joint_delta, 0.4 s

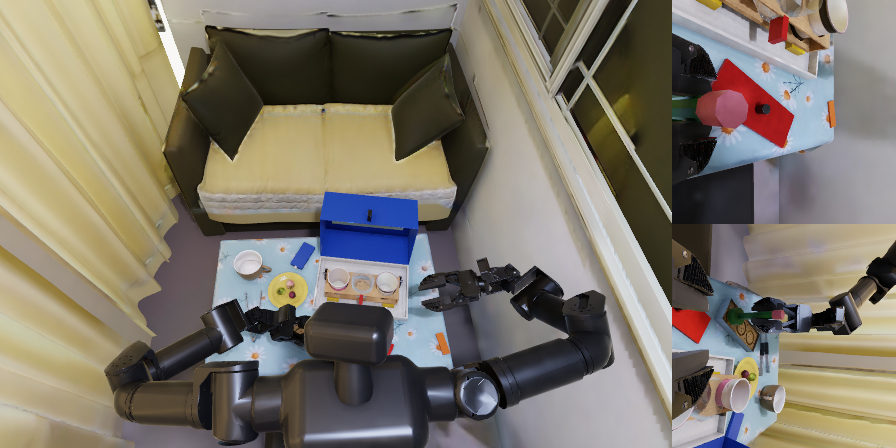R joints 70 -104 -25 -91 -68 -46 62, 330 -248 252, -4 95 -32, 100 4 1, 36. L joints -24 68 -61 -120 27 9 -37, 273 74 111, -1 -80 -60, -100 2 -1, 20. Camera -143 45 1392, 54 -3 -84, -5 -100 1

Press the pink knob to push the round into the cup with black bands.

R500500500500500500500501 L502496497511495492499483
